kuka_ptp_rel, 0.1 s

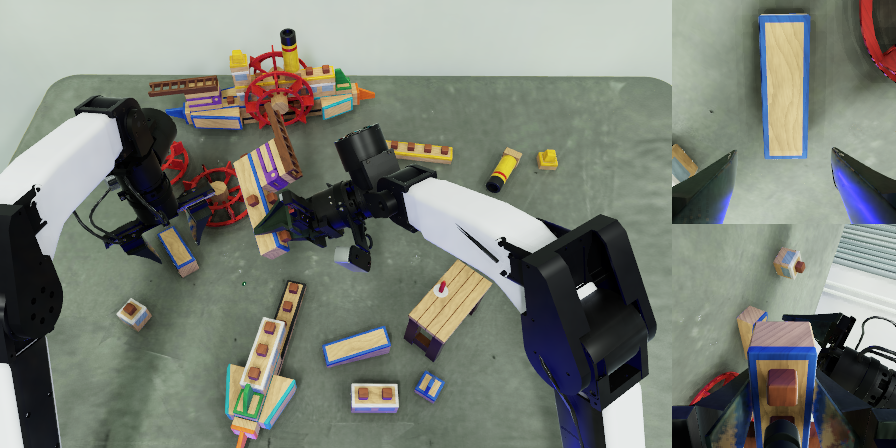R joints 32 123 94 -17 -53 -146, 384 90 131, -9 89 -45, -27 41 87, 31. L joints -6 126 108 -77 5 -41, 402 242 57, -13 -8 -99, 57 -82 -1, 59. Camera -7 -8 715, 57 0 -82, 1 -100 0

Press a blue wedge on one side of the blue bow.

R: GRIP(0.0)
L: PTP_REL {A1 0.01, A2 0.37, A3 -1.56, A4 1.97, A5 -0.01, A6 0.02}
L: GRIP(60.3)
